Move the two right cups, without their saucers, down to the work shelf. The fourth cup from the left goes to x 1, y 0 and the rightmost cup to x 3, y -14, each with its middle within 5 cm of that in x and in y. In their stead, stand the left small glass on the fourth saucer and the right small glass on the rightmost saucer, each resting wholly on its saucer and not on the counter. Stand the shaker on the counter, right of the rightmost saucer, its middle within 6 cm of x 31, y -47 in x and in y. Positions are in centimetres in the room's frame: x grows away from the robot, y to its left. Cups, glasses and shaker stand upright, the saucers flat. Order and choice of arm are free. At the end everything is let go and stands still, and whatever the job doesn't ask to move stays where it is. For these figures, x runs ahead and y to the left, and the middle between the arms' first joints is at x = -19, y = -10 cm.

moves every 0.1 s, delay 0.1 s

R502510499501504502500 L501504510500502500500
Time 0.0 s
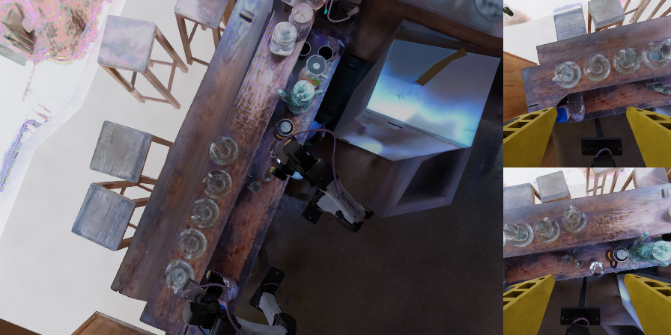C587 R527788275457586527552500585094 L453790154461589525555501583095

R504520497503508504500 L502509519500503500500
R507530494505512506500 L503514530500505499500
R507528495508515510500 L503516535500504499500
R505525499510517512500 L501516536500503500500
R503525502511519513500 L499518537500503500500
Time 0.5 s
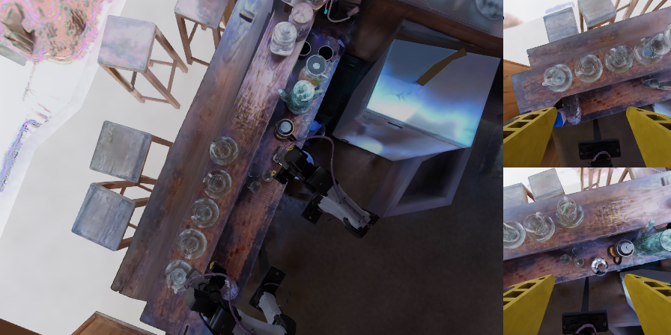C587 R531801271458585532560500580094 L456794164465589528562500578095

R502526504511519512500 L498518536500502501500
R502527504511520512500 L498517537500502501500
R503526506512521512500 L498517537500502501500
R504525506512521512500 L498517538500503501500
R505525506513522512500 L498518537500503501500
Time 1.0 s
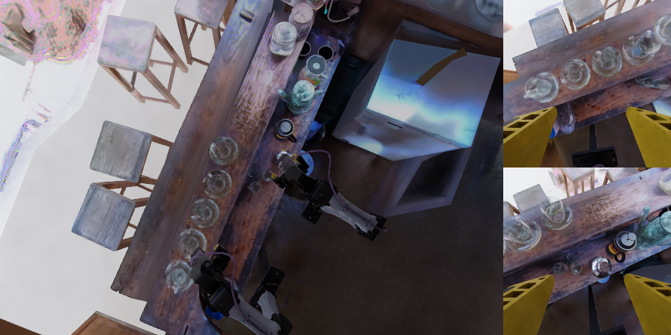C587 R534817269458577548574498567094 L458802179468590530568500573095

R506525506513522512500 L499518537500503501500
R507525506513523512500 L499518538500503501500
R509525506514524512500 L499517538500503500500
R510524506514524511500 L500518539500503500500
R511524506514524511500 L500516539500503501500
